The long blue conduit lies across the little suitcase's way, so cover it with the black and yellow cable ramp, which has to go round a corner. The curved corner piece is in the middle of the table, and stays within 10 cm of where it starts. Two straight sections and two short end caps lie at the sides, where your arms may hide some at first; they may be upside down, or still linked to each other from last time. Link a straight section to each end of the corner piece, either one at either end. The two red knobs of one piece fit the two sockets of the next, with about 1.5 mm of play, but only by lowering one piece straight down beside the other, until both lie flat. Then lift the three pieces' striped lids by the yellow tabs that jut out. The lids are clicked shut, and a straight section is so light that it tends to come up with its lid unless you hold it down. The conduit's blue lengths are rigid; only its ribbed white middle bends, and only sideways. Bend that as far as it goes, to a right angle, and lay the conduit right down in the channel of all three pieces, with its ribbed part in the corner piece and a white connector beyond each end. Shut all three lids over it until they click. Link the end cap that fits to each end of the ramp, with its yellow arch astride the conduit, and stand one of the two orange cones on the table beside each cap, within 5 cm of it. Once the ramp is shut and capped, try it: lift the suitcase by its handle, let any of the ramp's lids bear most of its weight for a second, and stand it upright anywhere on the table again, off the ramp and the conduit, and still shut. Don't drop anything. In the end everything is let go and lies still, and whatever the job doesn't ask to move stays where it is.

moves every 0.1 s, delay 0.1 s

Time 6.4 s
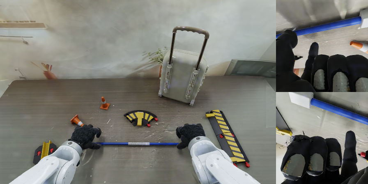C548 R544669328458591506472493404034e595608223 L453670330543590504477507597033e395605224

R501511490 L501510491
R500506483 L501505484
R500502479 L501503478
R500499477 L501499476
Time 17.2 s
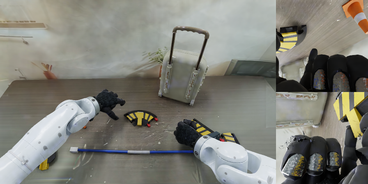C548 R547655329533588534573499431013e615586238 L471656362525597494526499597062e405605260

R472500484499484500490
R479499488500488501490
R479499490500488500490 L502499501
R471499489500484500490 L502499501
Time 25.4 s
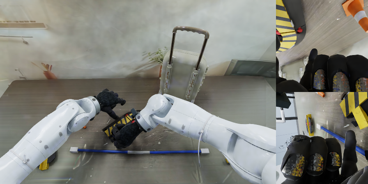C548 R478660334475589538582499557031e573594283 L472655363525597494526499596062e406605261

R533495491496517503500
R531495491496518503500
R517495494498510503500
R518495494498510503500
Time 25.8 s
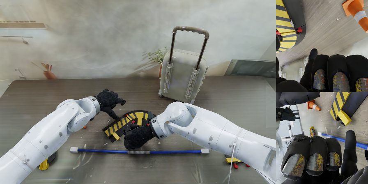C548 R491661330481591537593504537031e588595273 L472655363525597494526499596062e406605261

R527494496496516503500
R522499497497511501500
R518496495498510502500
R528495495497516503500
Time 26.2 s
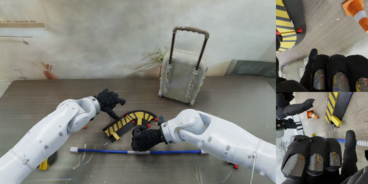C548 R499659328485592536598509520031e597595265 L472655363525597494526499596062e406605261

R523499497498511501500
R519497496498510501500
R527494496497516503500
R523498496498511501500
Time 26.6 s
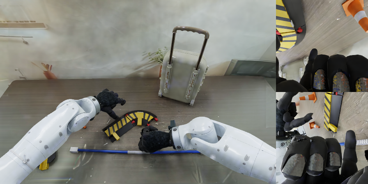C548 R512660326491594534599511498031e604593257 L472655363525597494526499596062e406605261

R519497495498510502500
R528495496497516503500
R523498497497511501500
R520496496498510501500
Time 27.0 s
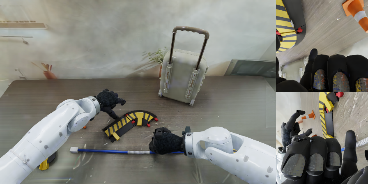C548 R520660323494595531598512482031e610589249 L472655363525597494526499596062e406605261

R528495497497516502500
R522498497498511501500
R519497496498510502500
R529496496497516503500
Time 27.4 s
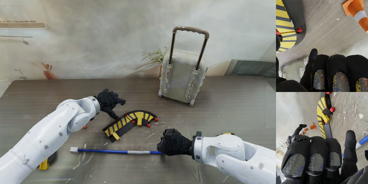C548 R529659322496596528592514464031e615585243 L472655363525597494526499596062e406605261

R523498497498511500500
R520497496498510501500
R528496496497516503500
R523498497498511501500
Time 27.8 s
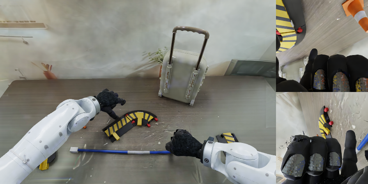C548 R541659320500597523582513445031e618579238 L472655363525597494526499596062e406605261

R520497496497510501500
R529496496496516502500
R522498498498511500500
R519498496498510501500
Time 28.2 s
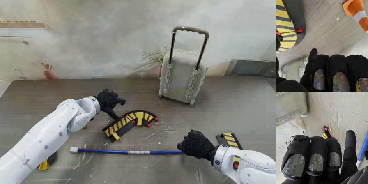C548 R550659317502598519572511432031e621573235 L472655363525597494526499596062e406605261

R528496496497516502500
R522498497498510500500
R520497497498510501500
R529496496497516503500
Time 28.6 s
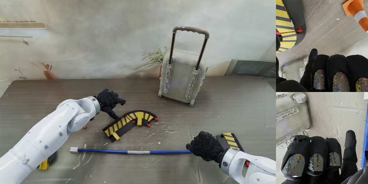C548 R559658315502599514559510420031e623567233 L472655363525597494526499596062e406605261

R522497498498511501500
R520498497498510501500
R529497496497515502500
R522498497498510500500
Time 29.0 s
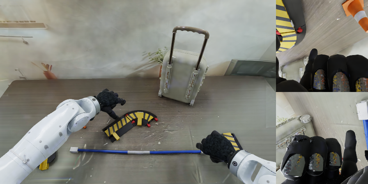C548 R571658313502600509540507409031e624562232 L472655363525597494526499596062e406605261

R518498496498510500500
R523498495497513502500
R522499496497511501500
R517499497498508501500
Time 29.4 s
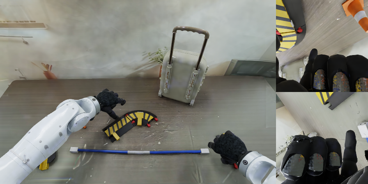C548 R579658311502600505526504404031e625556232 L472655363525597494526499596062e406605261

R515498497498508501500
R514498498498507500500
R510499498499506500500
R508499499500505500500
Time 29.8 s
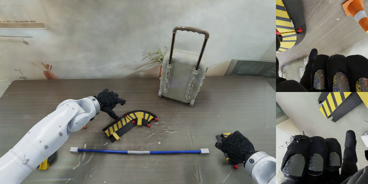C548 R585657310501600502516502401031e625554232 L472655363525597494526499596062e406605261

R507499499499503501500
R507499499499503501500
R508498500499504500500
R508498500499504500500
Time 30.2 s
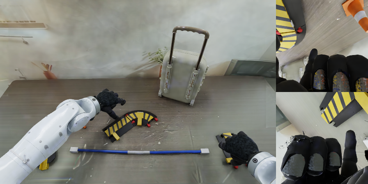C548 R587658309500600500511500401031e625552232 L472655363525597494526499596062e406605261

R506498501
R502498502
R501498502
R501498502
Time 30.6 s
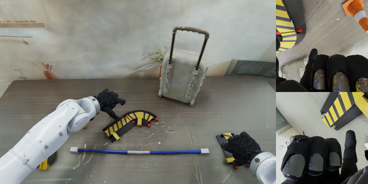C548 R589657309500600500509500400031e625553232 L472655363525597494526499596062e406605261

R501498502
R501498502
R501499502
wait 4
R501506500
R501513500501499500500
R501519499
R502520496
R502517497499499500500
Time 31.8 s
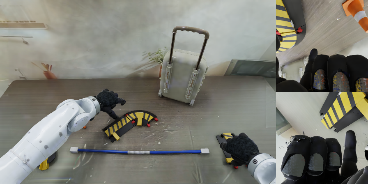C548 R590663310500600501510501400031e625557232 L472655363525597494526499596062e406605261

R501515497
R500509497
R499508497
R499509497
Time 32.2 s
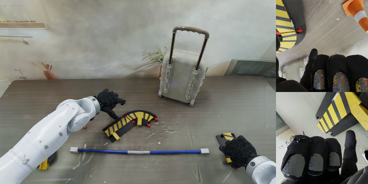C548 R590666310500600501510501401031e624560232 L472655363525597494526499596062e406605261

R499510497
R499509497
R499507497
R499506497
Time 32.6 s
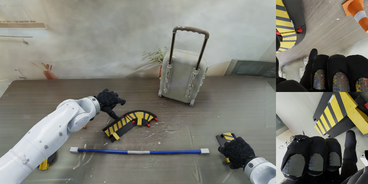C548 R590669310500600501510501401031e624563232 L472655363525597494526499596062e406605261

R499506497
R499505497499499500468
R499503497499499500468
R499502498500500500490
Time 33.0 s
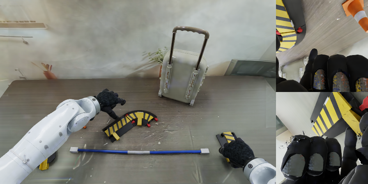C548 R590670310500600501511501401012e624563232 L472655363525597494526499596062e406605261

R498502498500500500490
R498502498500500500490
R499502498
R499502498
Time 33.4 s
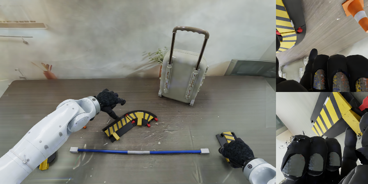C548 R590670310500600501511501401013e624563232 L472655363525597494526499596062e406605261

R499502498
R499501498
R499501498
R499501498
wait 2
R500497499
R500494499
R499483501500499500490
R497473504
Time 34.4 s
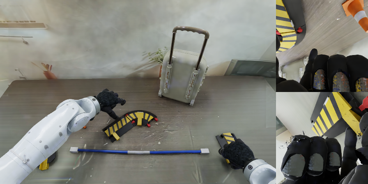C548 R589668308500600500511500401013e624562232 L472655363525597494526499596062e406605261

R484474510501495500490
R471477515501492500490
R478484513502495500490
R477490513502495500490
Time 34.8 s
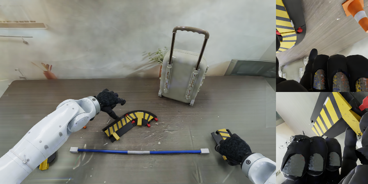C548 R581661310500600499518499402012e624559232 L472655363525597494526499596062e406605261

R471494513501492500490
R464493516502491501490
R467493516502492500490
R466493516502492500490
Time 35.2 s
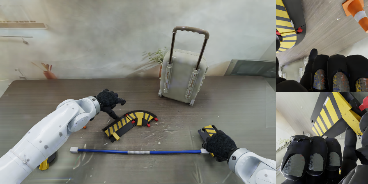C548 R568661313501600498530498405012e623566234 L472655363525597494526499596062e406605261

R466493516502491500490
R466493516502491501490
R468494515502492500490
R469495514501492500490
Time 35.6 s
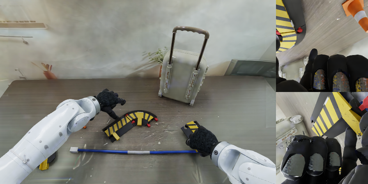C548 R554660318501600499542499409012e620576237 L472655363525597494526499596062e406605261

R467495514501492500490
R468495516501492500490e486526509
R467495515501492500490e485526509
R471495516502493500490
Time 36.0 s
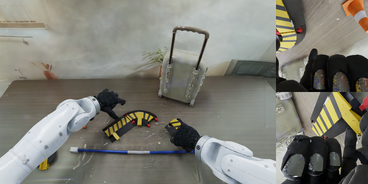C548 R539660321501600498554498416012e615585241 L472655363525597494526499596062e406605261

R474496514502493500490
R479497512501495500490
R483497510501496500490
R491497508
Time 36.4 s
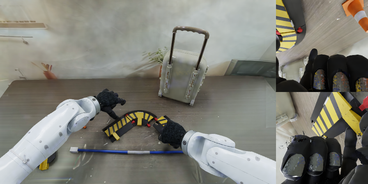C548 R528660325500600498561499421012e610592245 L472655363525597494526499596062e406605261

R494500507501498500490
R494502507
R494502507501498500490
R496502506
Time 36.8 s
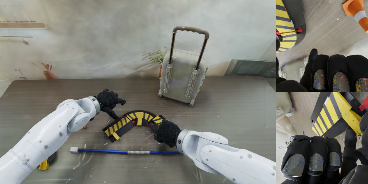C548 R525661326500600498564498423012e608594247 L472655363525597494526499596062e406605261

R497501506
R497499506501499500490
R499501505
R502503505
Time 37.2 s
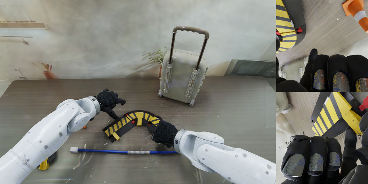C548 R524663326500600498565498424012e606595248 L472655363525597494526499596062e406605261

R502503504
R502500504
R501498504
R501497504
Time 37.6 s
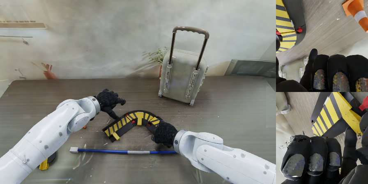C548 R524664326500600498565498424012e606596248 L472655363525597494526499596062e406605261

R501497504
R501497503
R501498503
R501498503
R501499502
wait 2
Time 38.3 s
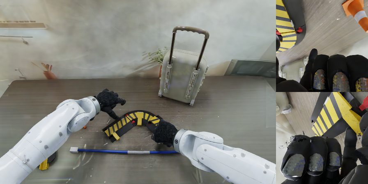C548 R524664327500600499565499424012e606596248 L472655363525597494526499596062e406605261

hold
R500502500501502500490
R499505500501503500490
R498508497
R498508497
R499508497
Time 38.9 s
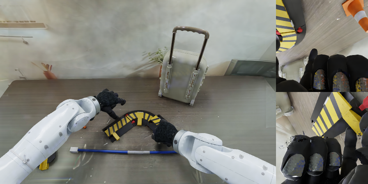C548 R524665328501600501562500422012e605597248 L472655363525597494526499596062e406605261

R498507497
R498506498
R497505499
R496504498
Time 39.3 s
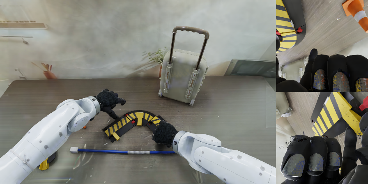C548 R524667328500600500562500422012e604597248 L472655363525597494526499596062e406605261

R496504498
R497506498
R499508498
R499507497
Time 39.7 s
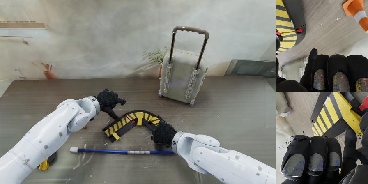C548 R523668329500600501563501422012e604598248 L472655363525597494526499596062e406605261

R500508497
R500510497
R500509496
R499506496
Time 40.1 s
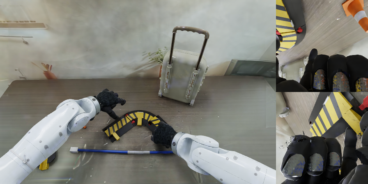C548 R524670329500600501563501422012e603598248 L472655363525597494526499596062e406605261

R499505496
R499505496
R500505496
R500505496
R500504496
R500504496
R500505496
R500502496 L506500500498500499500
R500499496 L513500499496501498500
R500493496498500498490 L525500499492501497500
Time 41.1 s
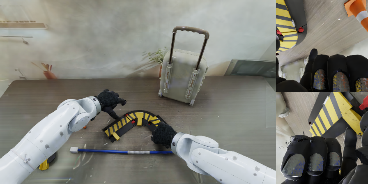C548 R524670328500600500562500422012e603598249 L474656362527596491527501596062e408605262

R499487496497500497490 L532502500489501495500
R498486499497499498490 L529500500491501495500
R498489500497499499490 L526502501491500496500
R500492499497500498490 L532502500490500496500
